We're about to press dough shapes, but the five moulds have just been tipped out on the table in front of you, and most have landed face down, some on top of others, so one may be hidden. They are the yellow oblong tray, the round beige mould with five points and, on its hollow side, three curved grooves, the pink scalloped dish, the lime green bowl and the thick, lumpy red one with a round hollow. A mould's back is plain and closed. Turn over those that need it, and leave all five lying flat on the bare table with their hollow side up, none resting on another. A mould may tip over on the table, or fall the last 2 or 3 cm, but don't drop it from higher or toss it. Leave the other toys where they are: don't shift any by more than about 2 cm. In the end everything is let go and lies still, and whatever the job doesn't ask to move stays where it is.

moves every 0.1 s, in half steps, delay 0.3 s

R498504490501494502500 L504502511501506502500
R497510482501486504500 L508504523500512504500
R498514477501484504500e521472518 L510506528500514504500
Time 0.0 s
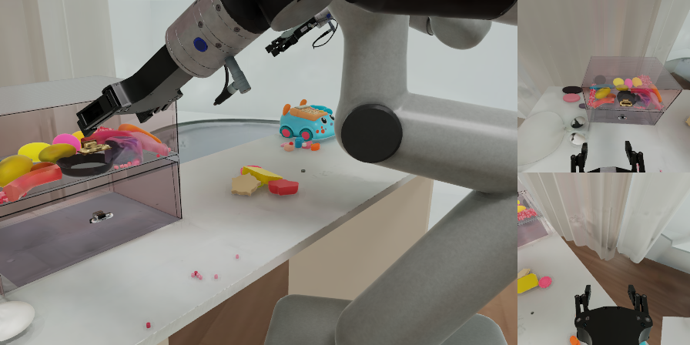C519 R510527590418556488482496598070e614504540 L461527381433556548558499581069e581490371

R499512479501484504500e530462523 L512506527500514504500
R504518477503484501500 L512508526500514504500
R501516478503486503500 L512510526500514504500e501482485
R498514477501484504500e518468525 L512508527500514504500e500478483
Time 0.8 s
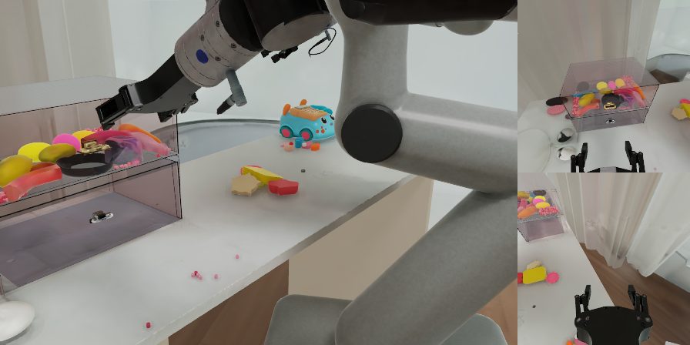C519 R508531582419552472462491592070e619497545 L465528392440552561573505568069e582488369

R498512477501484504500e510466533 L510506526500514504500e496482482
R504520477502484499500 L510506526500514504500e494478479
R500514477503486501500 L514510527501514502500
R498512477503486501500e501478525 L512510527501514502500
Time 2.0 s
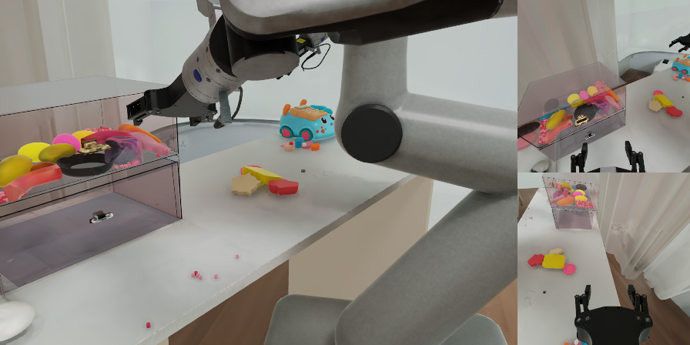C519 R507538569427548451438483576070e619488558 L471532408454547575588512546069e578483362

R498512477503486501500 L510508526499512503500
R496512478503488501500e489486528 L510510526499512503500e483490483
R496512478503488503500e489482528 L509508529500514504500e480490482
R502516478503486501500 L512512527499514503500
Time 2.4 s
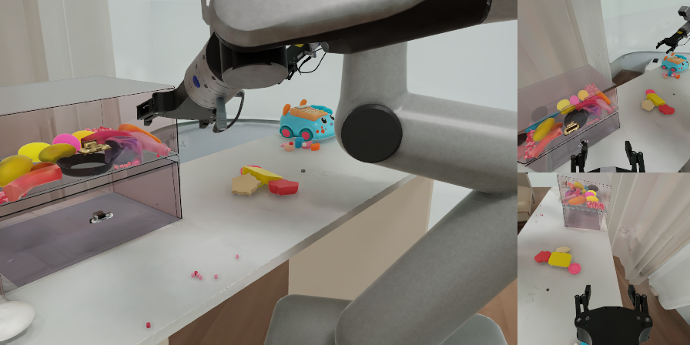C519 R507541565432549445431481570070e618485563 L473534413460547579591515538069e575483361

R501514478502486499500 L510510526499512503500
R496512478502486499500 L509510524499512503500
R496510478503488501500 L509510524499512503500
R498512477503488501500 L508510527499512503500
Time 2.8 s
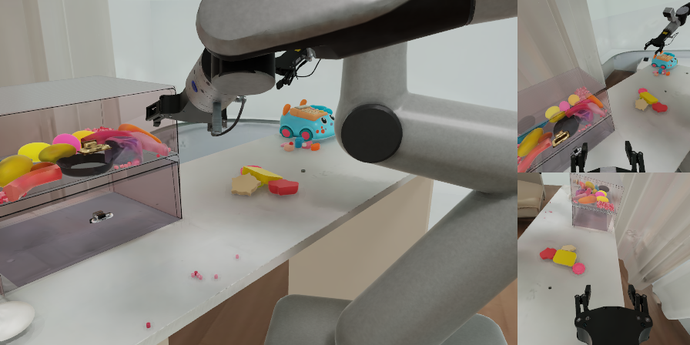C519 R507544560437549440424479562070e615484567 L475536419467546582594517528069e572482358

R499512479503488501500e485488523 L508510527499512503500
R497510480504488500500e484486525 L507510525501512502500
R501512478504488499500 L509510524501510502500
R497512475502488499500 L510512526499512503500
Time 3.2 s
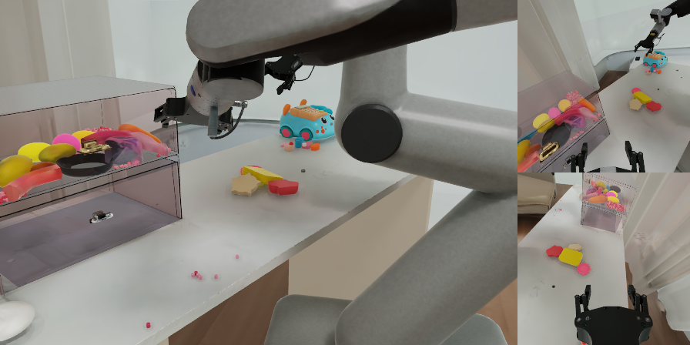C519 R506546555442550435420477555070e612484570 L477539424474547584596519519069e569483357

R496510478503488501500 L510510526499512503500e479500491
R497510480504488500500 L507510525499510503500
R497512480504488499500 L509514524499510503500
R496510478504488499500 L509512524499512503500
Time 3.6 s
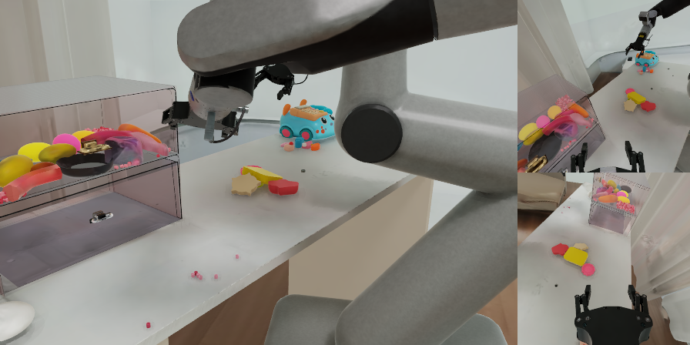C519 R506548551447551432415476548070e610483574 L479541429479546586597520513069e566484356

R494510479504490499500 L507512525499512503500
R496510478504490499500 L507512525499510503500
R496510478504490499500 L509512524498510501500
R496510478504490499500 L509512524498510501500
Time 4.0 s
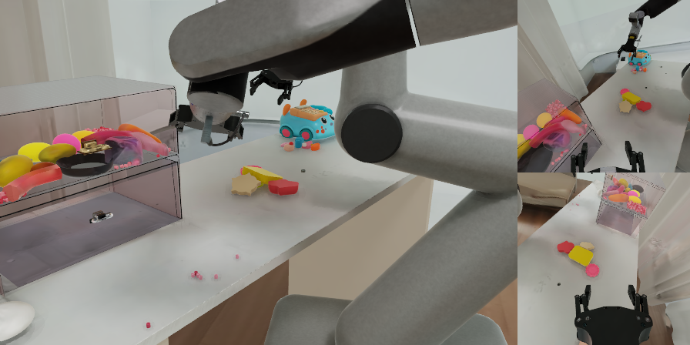C519 R506551547454554430411476539070e606483576 L481543434486547587598522504069e562485355

R496510478504490499500 L506512523498510501500
R496510478504490499500 L506514523498510501500
R494510479506492498500 L508516523498510501500
R494510479505492496500 L509514524498510501500
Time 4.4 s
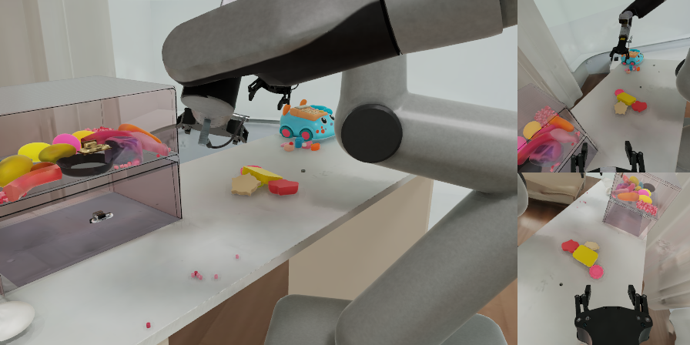C519 R505554542460557428408476532070e603484578 L483546439492548587597522497069e558487355

R496508478505492496500 L508514523498510501500
R496510478505492496500 L508514523496508500500
R495510476505494496500 L508516523496508500500
R496510478505494496500 L507514525498510501500
